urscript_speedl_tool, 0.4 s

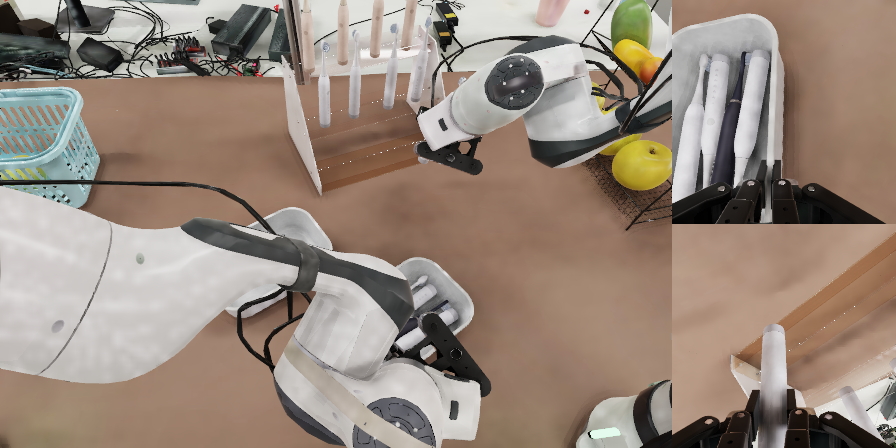R 216 612 693, -4 78 63, -95 -23 23, 24. L 120 707 227, 20 87 45, 58 26 -77, 8. Camera 769, 0 80 59, 100 0 0

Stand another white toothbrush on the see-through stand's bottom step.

speedl(in_tool([-0.078, -0.003, 0.104, 0.20, -0.39, -0.41]), a=5) # right
rq_move(255) # right
speedl(in_tool([0.000, 0.000, 0.000, 0.00, 0.00, 0.00]), a=5) # left
rq_move(255) # left
